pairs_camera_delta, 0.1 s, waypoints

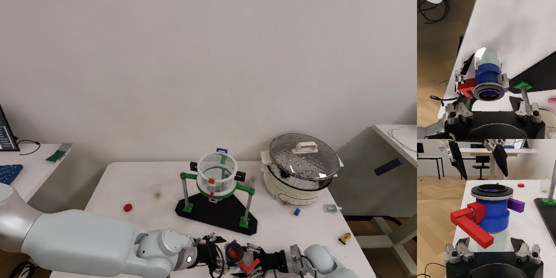R 91 456 726, -94 20 29, 10 -64 76, 76. L 70 373 648, 65 36 66, -39 -60 70, 70. Camera 833, -1 -76 -65

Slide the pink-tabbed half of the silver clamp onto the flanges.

R: position x=+0 y=+0 z=+0 rotation rx=+0.0 ry=-0.2 rz=+0.1 grip=+1 | L: position x=-7 y=-3 z=-9 rotation rx=+0.2 ry=+0.5 rz=-0.1 grip=+1
